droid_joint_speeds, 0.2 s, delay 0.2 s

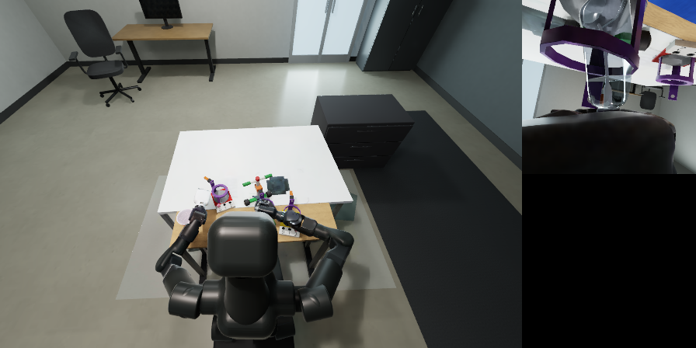R joints -55 -41 66 -5 -121 0 -14, 495 -16 171, 87 30 -39, -39 91 -17, 24, tips -54 93 165, -58 136 178, -50 91 113, -69 94 108, -86 95 101. L joints -34 38 -22 -3 78 11 -37, 549 314 102, 31 42 -85, 94 -27 21, 44, tips -5 113 152, -4 179 160, 16 107 102, 27 112 103, 43 113 105. Camera -95 -35 1141, 63 1 -78, 2 -100 0

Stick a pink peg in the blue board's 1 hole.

[0.13, -0.01, -0.09, 0.13, 0.13, 0.24, -0.22, 1.00, 0.000, 0.000, 0.000, 0.000, 0.000, 0.000, 0.000, 0.000, 0.000, 0.000, 0.000, 0.000, 0.000, 0.000, 0.000, 0.07, -0.22, -0.11, 0.23, 0.83, -0.06, -0.14, 0.42, 0.000, 0.000, 0.000, 0.000, 0.000, 0.000, 0.000, 0.000, 0.000, 0.000, 0.000, 0.000, 0.000, 0.000, 0.000]
